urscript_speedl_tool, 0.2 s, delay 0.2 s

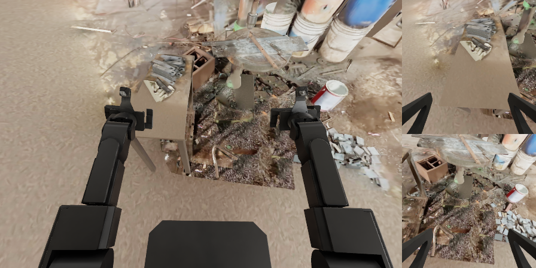R 303 503 390, 12 52 85, 99 -15 -4, 99. L -242 505 395, -8 52 85, 99 16 -1, 99. Base. Camera 749, -1 86 51, 100 1 0

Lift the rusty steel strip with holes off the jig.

speedl(in_tool([0.000, 0.000, 0.000, 0.00, 0.00, 0.00]), a=5) # right
rq_move(2) # right
speedl(in_tool([0.000, 0.000, 0.000, 0.00, 0.00, 0.00]), a=5) # left
rq_move(2) # left
set_base([0.038, -0.032, 0.06])
